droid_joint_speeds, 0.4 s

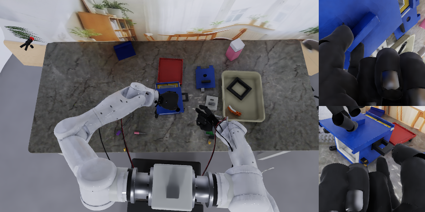R joints -109 -61 84 -120 109 31 -52, 391 -144 147, 93 37 -1, 17 -41 89, 18, tips -6 -130 209, 0 -149 196, -25 -123 111, 3 -113 108, 6 -116 93. L joints 40 -51 -17 -92 93 -37 16, 413 2 124, 1 -1 -100, 9 -100 1, 9, tips 25 145 192, 31 157 180, -4 137 98, 19 125 96, 23 129 78. Camera -14 32 1277, 34 2 -94, 4 -100 0

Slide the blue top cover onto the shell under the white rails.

[0.00, 0.00, 0.00, 0.00, 0.00, 0.00, 0.00, 0.79, 0.000, 0.000, 0.000, 0.000, 0.000, 0.000, 0.000, 0.000, 0.000, 0.000, 0.000, 0.000, 0.000, 0.000, 0.000, -0.06, -0.07, 0.01, 0.17, 0.04, -0.02, 0.11, 1.00, 0.000, 0.000, 0.000, 0.000, 0.000, 0.000, 0.000, 0.000, 0.000, 0.000, 0.000, 0.000, 0.000, 0.000, 0.000]
